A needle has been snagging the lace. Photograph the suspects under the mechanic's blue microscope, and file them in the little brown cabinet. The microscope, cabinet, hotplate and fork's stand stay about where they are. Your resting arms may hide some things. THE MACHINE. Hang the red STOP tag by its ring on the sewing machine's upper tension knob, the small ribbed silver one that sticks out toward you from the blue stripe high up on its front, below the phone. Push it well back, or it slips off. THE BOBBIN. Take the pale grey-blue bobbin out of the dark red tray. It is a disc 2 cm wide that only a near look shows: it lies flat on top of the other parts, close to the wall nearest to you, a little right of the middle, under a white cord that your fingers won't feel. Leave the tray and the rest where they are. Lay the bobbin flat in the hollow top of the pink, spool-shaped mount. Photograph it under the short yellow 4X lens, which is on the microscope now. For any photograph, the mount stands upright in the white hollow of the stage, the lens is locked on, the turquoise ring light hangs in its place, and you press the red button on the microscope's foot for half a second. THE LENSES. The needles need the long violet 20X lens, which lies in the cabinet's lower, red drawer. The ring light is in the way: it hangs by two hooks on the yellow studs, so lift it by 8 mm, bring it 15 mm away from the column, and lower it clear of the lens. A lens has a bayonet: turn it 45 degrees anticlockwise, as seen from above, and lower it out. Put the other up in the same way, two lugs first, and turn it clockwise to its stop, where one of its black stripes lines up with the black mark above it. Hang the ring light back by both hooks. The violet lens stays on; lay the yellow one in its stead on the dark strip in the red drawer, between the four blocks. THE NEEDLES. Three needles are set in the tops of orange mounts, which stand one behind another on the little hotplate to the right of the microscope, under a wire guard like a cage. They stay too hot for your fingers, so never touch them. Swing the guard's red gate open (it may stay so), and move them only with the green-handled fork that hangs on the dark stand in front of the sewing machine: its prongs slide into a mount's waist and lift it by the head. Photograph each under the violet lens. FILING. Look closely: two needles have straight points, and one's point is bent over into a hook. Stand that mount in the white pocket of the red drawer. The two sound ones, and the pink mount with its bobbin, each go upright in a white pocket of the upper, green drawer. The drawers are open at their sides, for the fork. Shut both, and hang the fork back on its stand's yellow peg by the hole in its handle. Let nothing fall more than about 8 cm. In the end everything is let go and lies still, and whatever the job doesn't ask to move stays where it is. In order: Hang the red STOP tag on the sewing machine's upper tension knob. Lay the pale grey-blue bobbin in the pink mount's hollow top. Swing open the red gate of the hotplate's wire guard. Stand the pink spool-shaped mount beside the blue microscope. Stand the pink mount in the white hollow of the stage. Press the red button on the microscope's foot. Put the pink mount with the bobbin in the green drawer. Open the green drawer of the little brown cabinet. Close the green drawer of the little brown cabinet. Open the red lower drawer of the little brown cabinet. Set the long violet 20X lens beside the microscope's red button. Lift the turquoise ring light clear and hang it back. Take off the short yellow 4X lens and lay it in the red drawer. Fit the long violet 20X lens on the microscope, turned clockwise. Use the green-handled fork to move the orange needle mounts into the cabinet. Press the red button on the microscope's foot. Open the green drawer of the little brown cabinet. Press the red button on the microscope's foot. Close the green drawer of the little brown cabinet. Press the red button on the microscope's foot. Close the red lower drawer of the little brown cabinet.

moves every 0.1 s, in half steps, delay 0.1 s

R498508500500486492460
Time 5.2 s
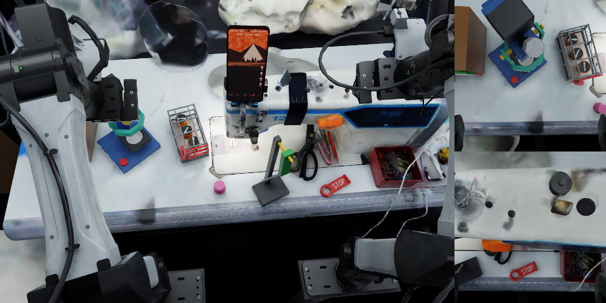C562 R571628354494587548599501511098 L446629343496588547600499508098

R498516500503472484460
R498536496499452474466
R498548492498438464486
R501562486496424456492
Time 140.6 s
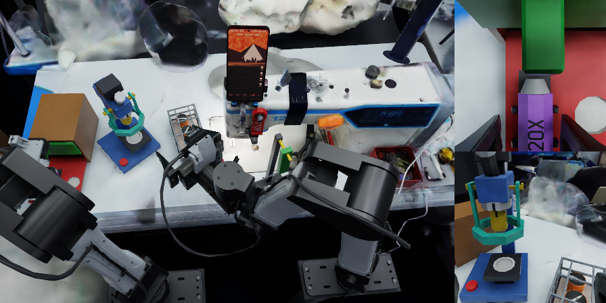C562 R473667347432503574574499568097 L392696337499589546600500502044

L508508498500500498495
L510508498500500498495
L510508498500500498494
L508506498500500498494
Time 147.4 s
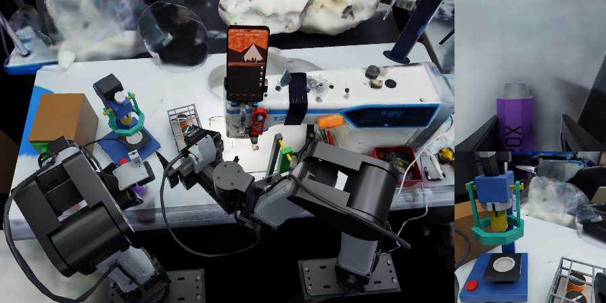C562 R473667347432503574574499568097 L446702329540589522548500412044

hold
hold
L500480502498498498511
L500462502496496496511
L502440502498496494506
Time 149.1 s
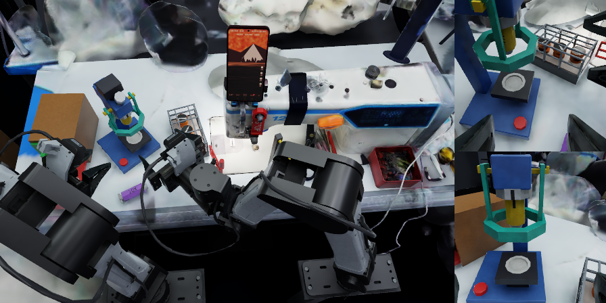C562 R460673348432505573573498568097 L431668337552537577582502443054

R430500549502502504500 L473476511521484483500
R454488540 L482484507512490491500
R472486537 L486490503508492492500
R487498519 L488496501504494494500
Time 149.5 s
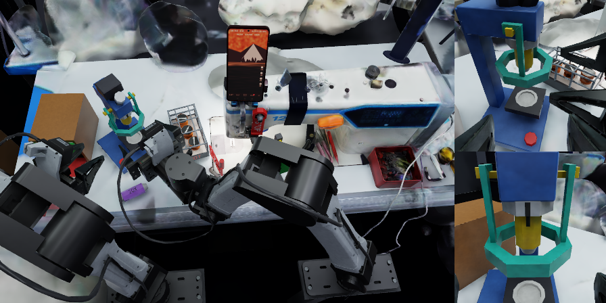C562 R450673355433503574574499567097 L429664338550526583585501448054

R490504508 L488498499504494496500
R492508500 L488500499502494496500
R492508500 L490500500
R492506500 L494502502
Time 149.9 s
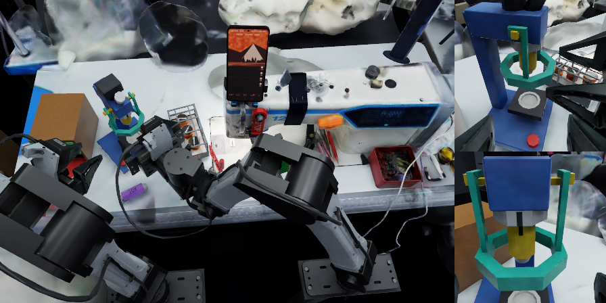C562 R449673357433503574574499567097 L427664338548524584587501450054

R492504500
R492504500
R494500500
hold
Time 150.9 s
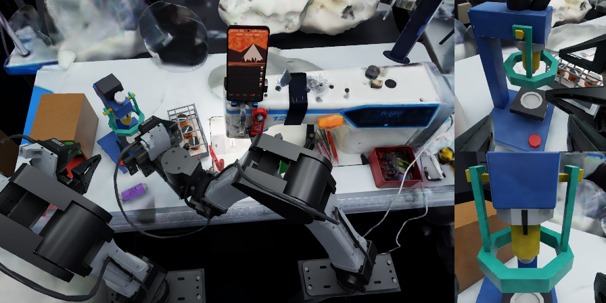C562 R447673357432504573573499568097 L427664338548524584587500451054

R472506535
R474498537500502500500
R478496533
R489500519
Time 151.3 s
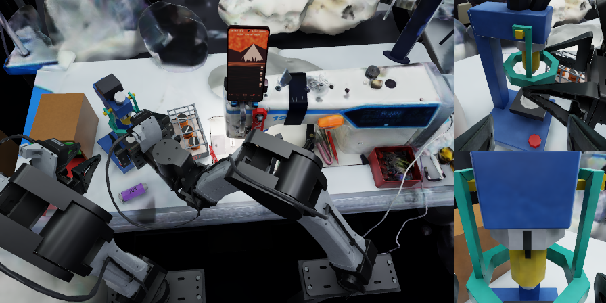C562 R443673362432503573573500568097 L427664338548524584587500451054

R498504510
R502506504500500500495
R502506504500500500495
R504504504500500500490
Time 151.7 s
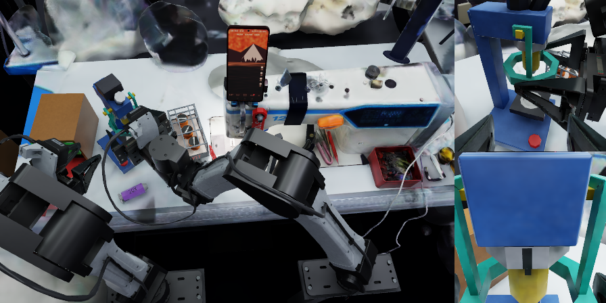C562 R441673364432503573573499568093 L427664338548524584587500451054

R504500504500502500492
R502496502500502502495
R502496500
R502496500
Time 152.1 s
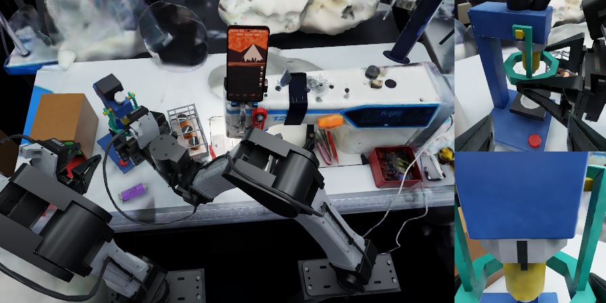C562 R442674364432504573573499568086 L427664338548524584587500451054

R500496500
R500496500502500502495
R500496500502500502495
hold
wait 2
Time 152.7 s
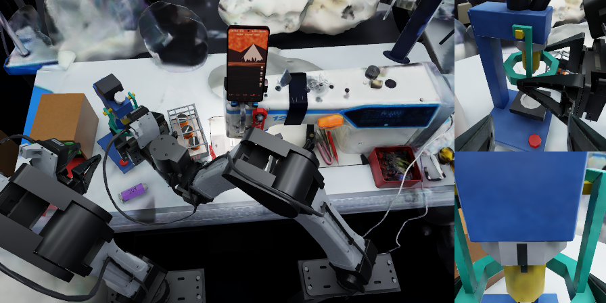C562 R442673364432503573573500568081 L427664338548524584587500451054

hold
R500502498500500500495
R500504498500500498495
R500504500498500498490
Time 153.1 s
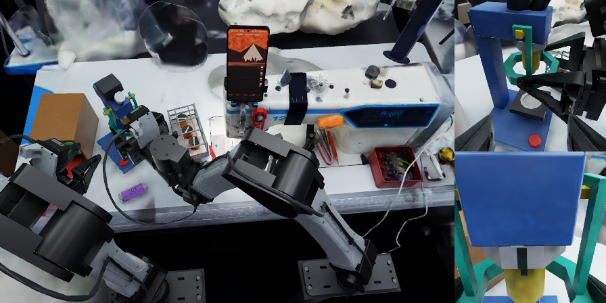C562 R441673364432502573573500568079 L427664338548524584587500451054

R500504500498500498490
R500504500498500498495
R500504498500500498495
R500504500500500498495
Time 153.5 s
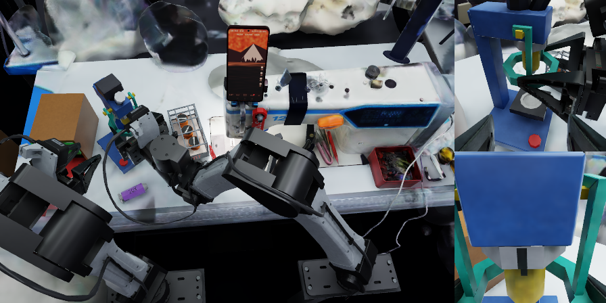C562 R441673364432502573573500568078 L427664338548524584587500451054

R500504500498500498505
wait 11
R502498500
R502492500
R502480500
R502470500502502500500
R502470500
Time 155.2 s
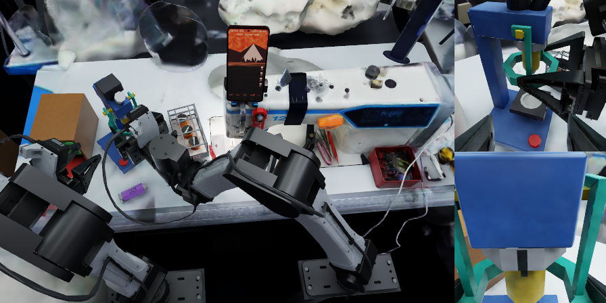C562 R441673364432504573574500568078 L427664338548524584587500451054

R500472500
R500472500504502504500
R500472500504502504500
R502472502504502504500
R502472502504502504500
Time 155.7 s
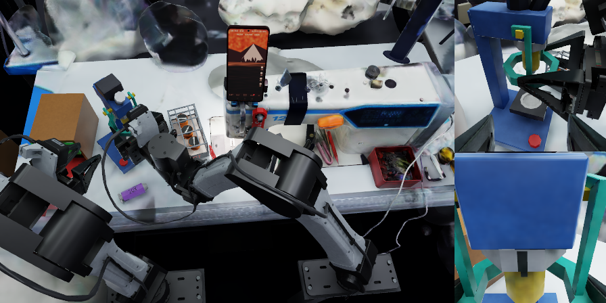C562 R442673364432505574574499568078 L427664338548524584587500451054

R502472502504502506500
R500472500504500506500
R500474502506500506500
R500474500506500506500
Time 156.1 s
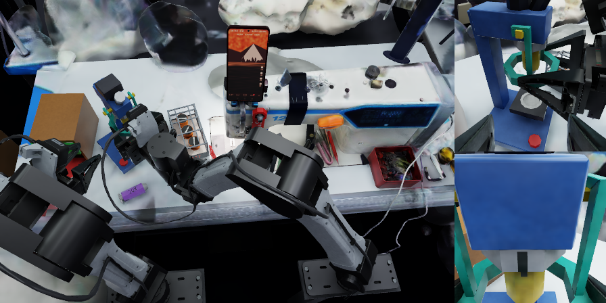C562 R442673364433506574574499567078 L427664338548524584587500451054

R500474500506500508500
R498476500504500508500
R498476500504500508500
R498476500504500508500
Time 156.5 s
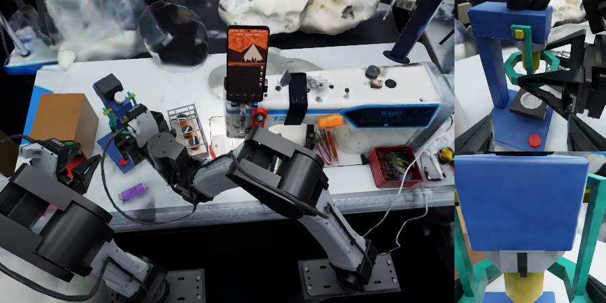C562 R442672364433506574574498567078 L427664338548524584587500451054

R498478500504500508500
R498484500502500506500
hold
R500512500
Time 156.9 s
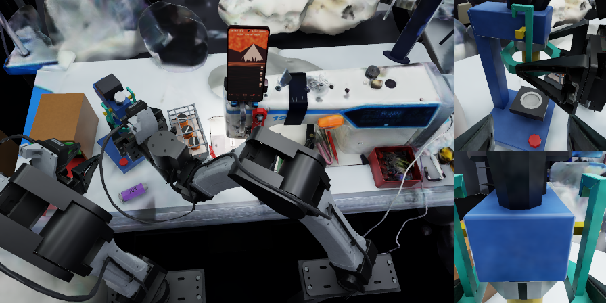C562 R442668364433501574574500567078 L427664338548524584587500451054

R500514500
R500514500
R500514500
R500514500
R500514500
R500512500
R500512500
R500512500
R500512498
R500510498
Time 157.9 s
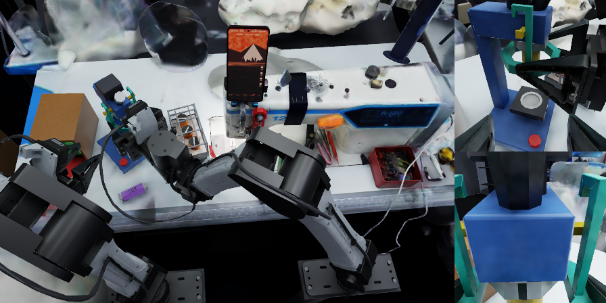C562 R442668364433502574574500567078 L427664338548524584587500451054

R500508500
R500508500
R500508500
R500506500
R500506500
R500506496
R502504492502498500500
R502504494
R504504496
R504502496
R504502496
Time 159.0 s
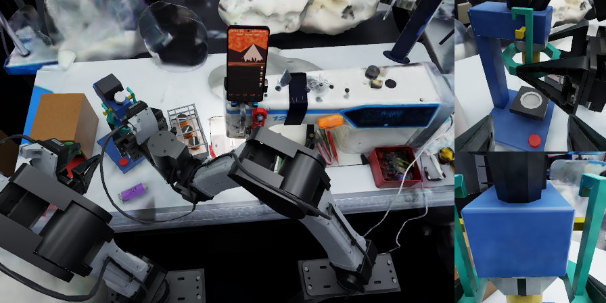C562 R442669364433502574574500567078 L427664338548524584587500451054

R504502496
R504500498
hold
hold
hold
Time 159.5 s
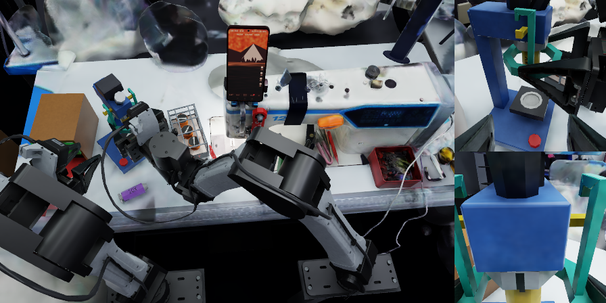C562 R442669364433502574574500567078 L427664338548524584587500451054

hold
hold
hold
R502502496502500500500
R504502494
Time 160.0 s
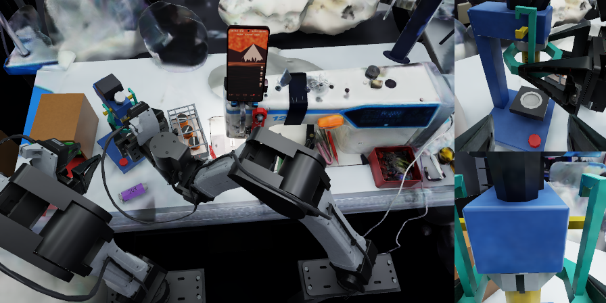C562 R442668364433501574574500567078 L427664338548524584587500451054

R502502496
hold
R498496498
hold
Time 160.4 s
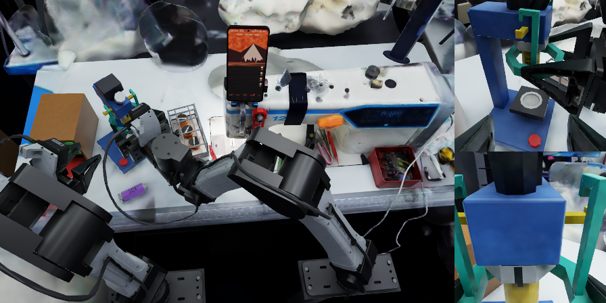C562 R443669364433501574574499567078 L427664338548524584587500451054

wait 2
R500498496502500502500
R502498494
R502498494
R502502494
hold
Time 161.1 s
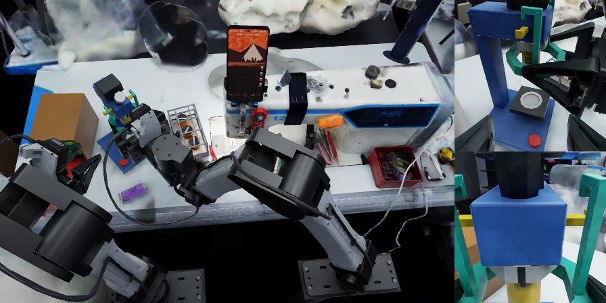C562 R443668363433499574574499567078 L427664338548524584587500451054

hold
hold
hold
R504500496502500502500
R506498492504500504500
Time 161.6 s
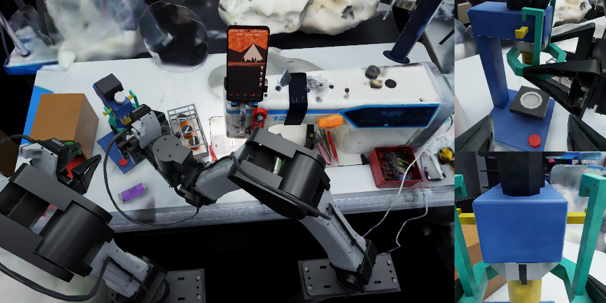C562 R443669363433499574574499567078 L427664338548524584587500451054

R506496494
R504496496
R502496500
hold
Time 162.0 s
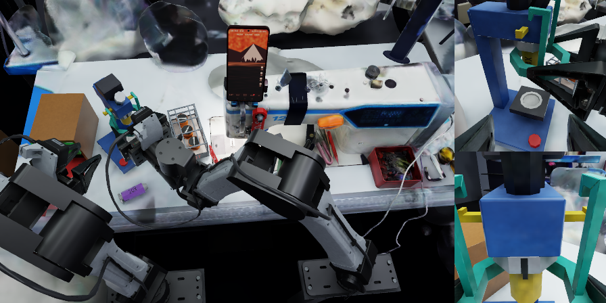C562 R444668362432497574574500568078 L427664338548524584587500451054

hold
hold
hold
R504508504500506502500
R506516506502512504500
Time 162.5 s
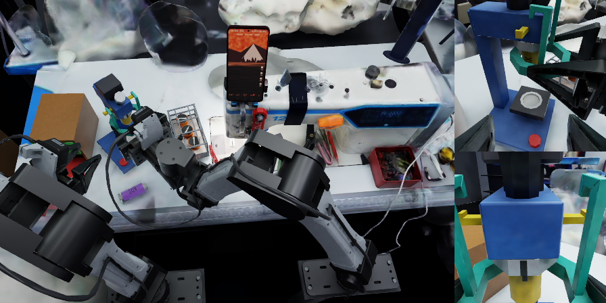C562 R444668362433496574574500567078 L427664338548524584587500451054

R504530506502514502500
R502542504500514500500
R496538502500512500500
R492530502500508502500
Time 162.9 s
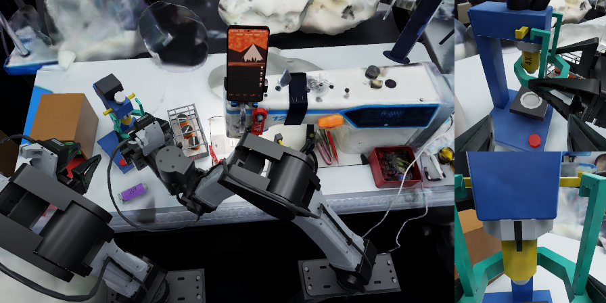C562 R445675362437498578578499563078 L427664338548524584587500451054

R490510502502506504500
R492494504
R494484506502502506500
R492480506502500506500
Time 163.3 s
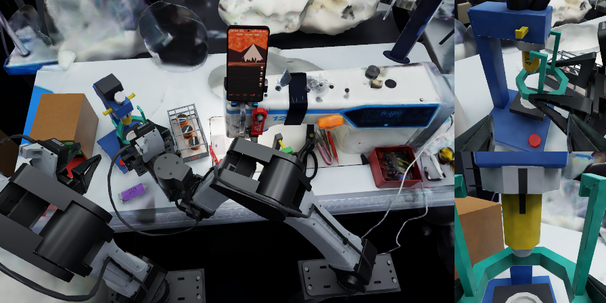C562 R445679361439499579579498561078 L427664338548524584587500451054

R492484506
R492484506
R494488504
R498496502
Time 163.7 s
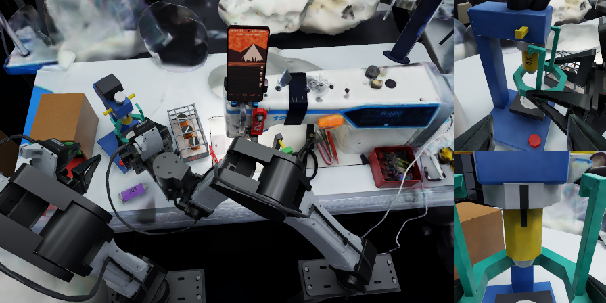C562 R444677361439497579579499561078 L427664338548524584587500451054

hold
hold
R504514506486508491500
R510530508475514481500
R512540507463520474500
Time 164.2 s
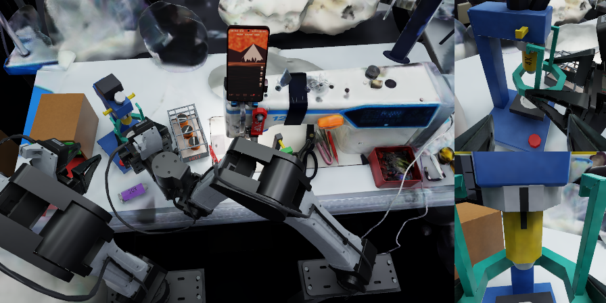C562 R444680362441502581581499559078 L427664338548524584587500451054

R514532501459524470500
R513502487467518482500
R513486477474514491500
R524470459488500501500
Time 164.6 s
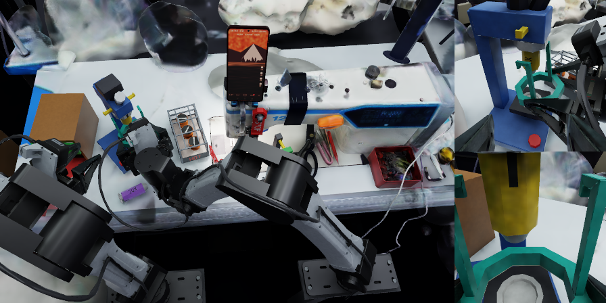C562 R444683361449521583585500553078 L427664338548524584587500451054

R530458449500488508500
R547452434508470510500
R551440428513454515500
R574428421515454515500
